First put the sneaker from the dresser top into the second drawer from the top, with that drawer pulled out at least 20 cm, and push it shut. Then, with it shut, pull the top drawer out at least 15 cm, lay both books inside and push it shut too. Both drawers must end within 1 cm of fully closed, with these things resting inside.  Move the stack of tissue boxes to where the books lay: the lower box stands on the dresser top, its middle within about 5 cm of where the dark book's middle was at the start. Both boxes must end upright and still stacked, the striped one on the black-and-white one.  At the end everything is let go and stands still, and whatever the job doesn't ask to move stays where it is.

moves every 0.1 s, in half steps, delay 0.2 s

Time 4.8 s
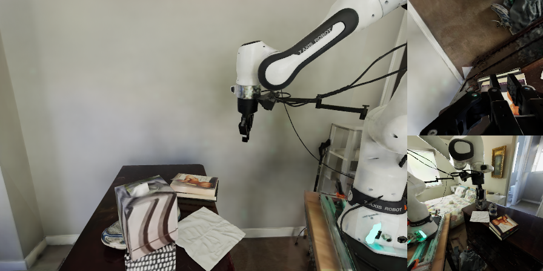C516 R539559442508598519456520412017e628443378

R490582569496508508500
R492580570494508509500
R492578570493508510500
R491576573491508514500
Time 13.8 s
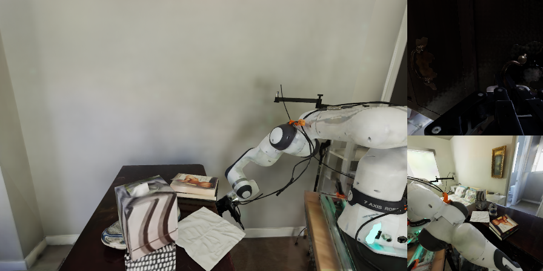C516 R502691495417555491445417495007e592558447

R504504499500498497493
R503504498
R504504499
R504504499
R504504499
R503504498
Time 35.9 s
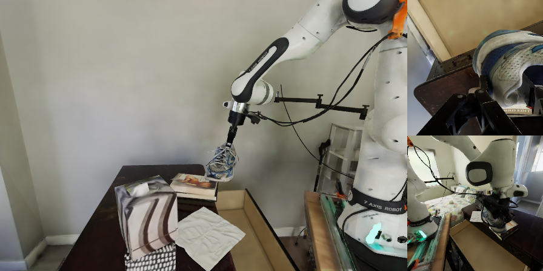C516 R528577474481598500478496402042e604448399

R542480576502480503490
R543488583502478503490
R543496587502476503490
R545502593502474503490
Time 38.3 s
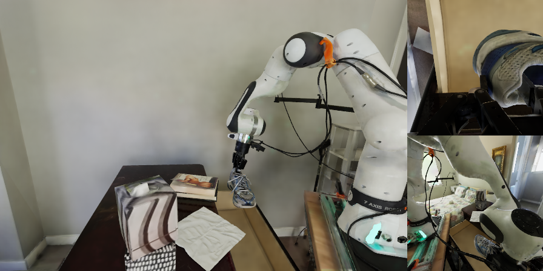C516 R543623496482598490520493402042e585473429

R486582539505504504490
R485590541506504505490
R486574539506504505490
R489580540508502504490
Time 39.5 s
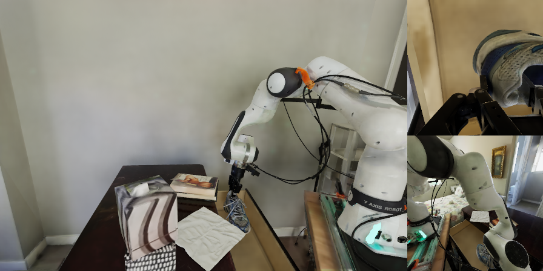C516 R541660496482598490519493402042e578501443

R495572538507502503490
R495566538508502504490
R495560538508502504490
R499548536508502504490
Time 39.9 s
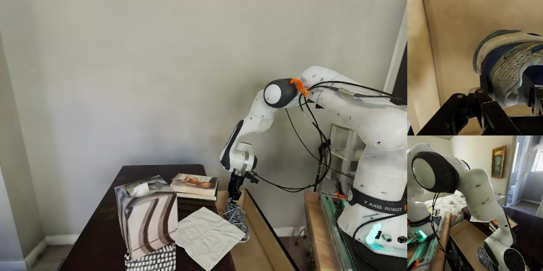C516 R541669496482598489519493402042e578510445

R499540536508502504490
R499532536508502504490
R500528534507502503490
R499526533507500503490
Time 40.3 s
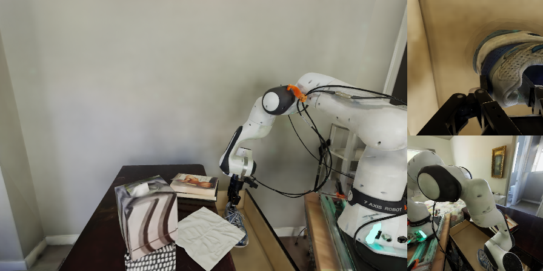C516 R540676496482598490519493402042e577516446

R501526532507500503490e519534516
R502526530507500503490e521534515
R502524530507502503490
R502518530507504503490
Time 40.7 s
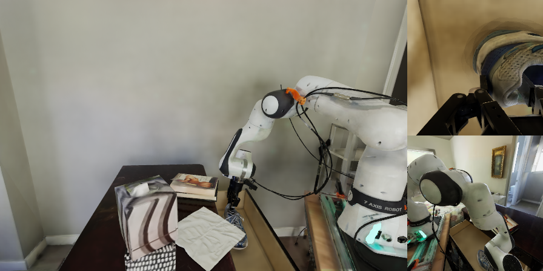C516 R540679497482598490520494402042e578519447

R502512530507504503490
R502508530507502503490
R501506529507502503490
R501506529507502503490
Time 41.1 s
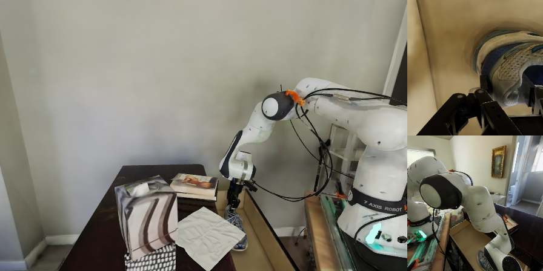C516 R540681497481598490520494402042e578521447

R503506528506502501490
R505506524
R504506522
R503506518
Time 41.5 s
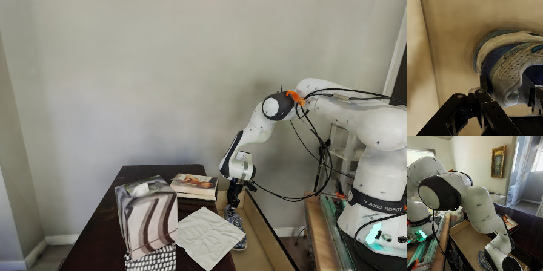C516 R540681498480598491520495402042e579522448

R503506510
R503506508
R503506508
R502498503502500499515
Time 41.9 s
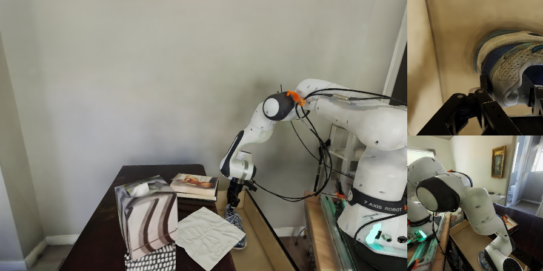C516 R540681500480598491519495402042e580522448

R500492500500500500515
R510452503500500500515
R518412502498500501510
R532384497494504499500
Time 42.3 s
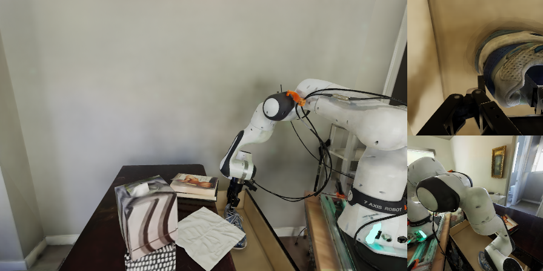C516 R540681501480598492519496402051e580522449

R546364489490506500500
R570380477483516497500
R587402467478526496500
R604434459472538495500
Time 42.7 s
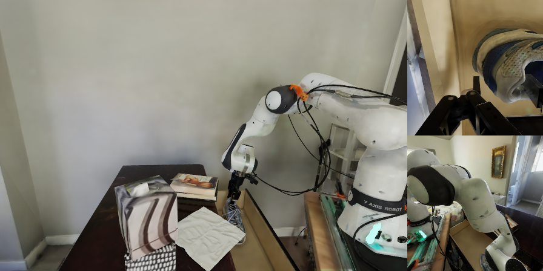C516 R542670507479598495516499401057e583514449

R609456456469546495500
R579470455473536497500
R573474457474536499500e531458502
R572472460473540500500
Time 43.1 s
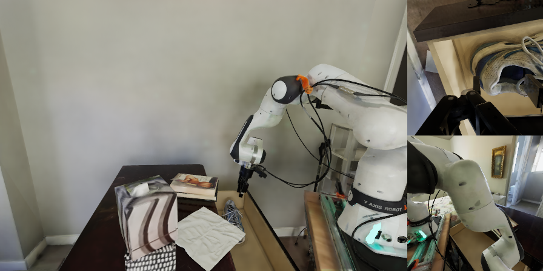C516 R556663509479597491498491400057e589506451

R554472461478532501500
R564470466476536500500
R570468467476542500500
R553468464478534501500
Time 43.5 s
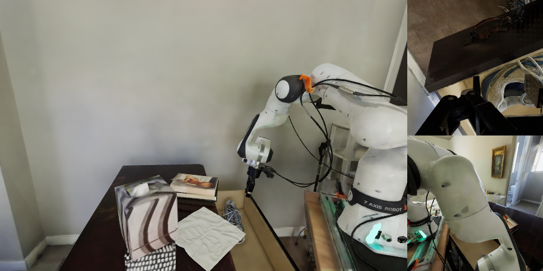C516 R567663509478597487482483403057e594505453

R560468467477536502500
R564470466474542502500
R568482468471550501500
R568494468471552501500
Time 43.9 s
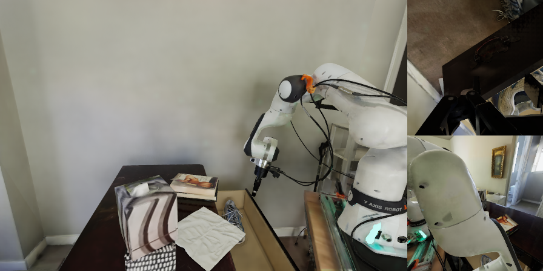C516 R579663510477596484462476411057e599504455

R545522467472552503500
R524552465474550502500
R504556468477540502500
R489570471480536502500
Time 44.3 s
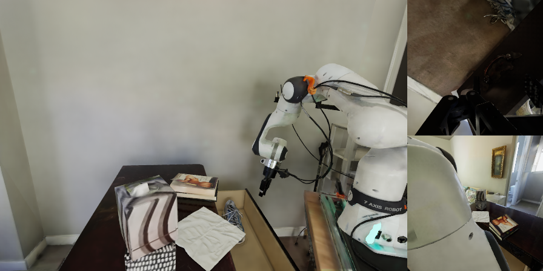C516 R589664509474594480444468424057e603505456

R478578474481536504500
R476568478482532506500
R466550480484528509500
R456532483486526515500
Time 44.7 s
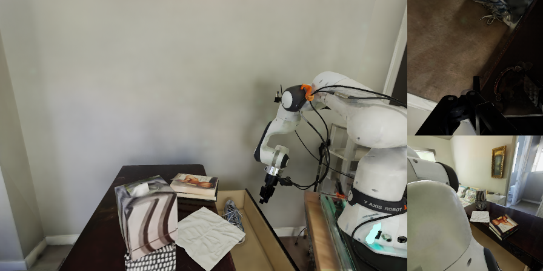C516 R591675505471593478431464437057e604514458

R447514484487524519500e522524506
R442502485486522522500
R437496481488522524500
R433494479486522525500
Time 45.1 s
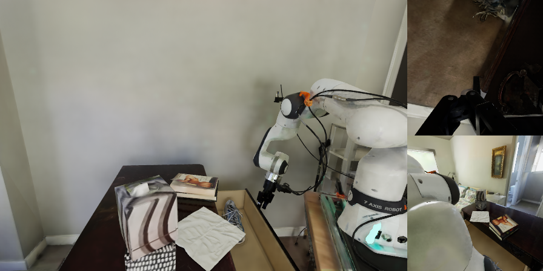C516 R587682504466591477426459446057e606521459

R415494475485524528500
R399496469485526531500
R375494470485524533500
R356492468485522533500
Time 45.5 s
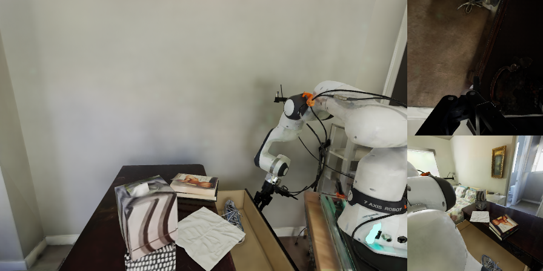C516 R581683503456587478425451455057e610524460

R349492468486520532500
R348492471487520529500
R352492473487520529500
R361492475487520527500
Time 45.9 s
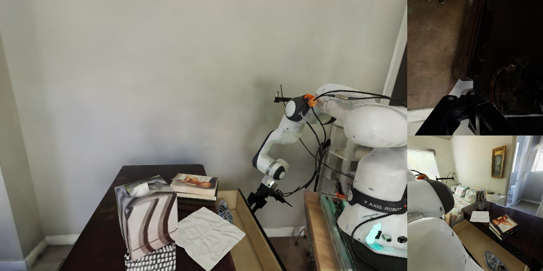C516 R568684500444580480427441465057e611528460

R366492478487520527500
R372492479487520527500
R374494480487520527500
R374494480487520527500
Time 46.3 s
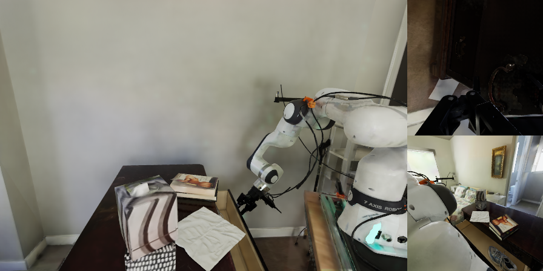C516 R550685498434573482432432474057e610532460

R373494478487520527500
R372494476489520525500
R371494475489520525500
R369494476489520525500
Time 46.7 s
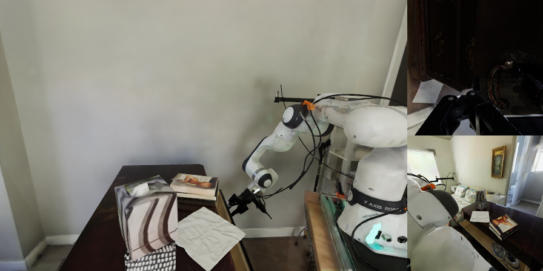C516 R536685497426566485437425482057e608538459

R373496478490518524500
R400496481493512517500
R412496480495508514500e452524481
R420496479496504508500e443514479
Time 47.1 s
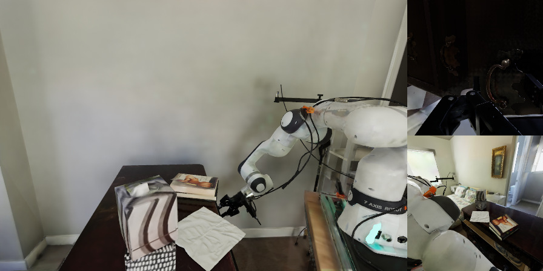C516 R522685495419557489444418491057e607545457

R425496475
R433494472499496506500
R437494471498496504500
R442494471498496504500
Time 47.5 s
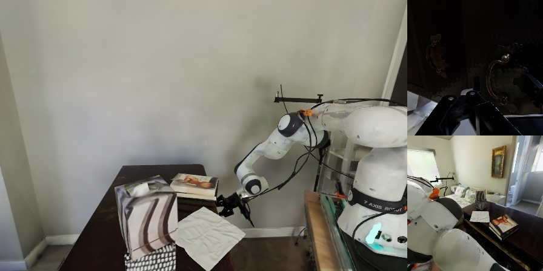C516 R514686496417555492446416494057e603548455

R447494471
R450494472495498504500
R450494472495498504500e451496484
R450494472495500504500e448496483
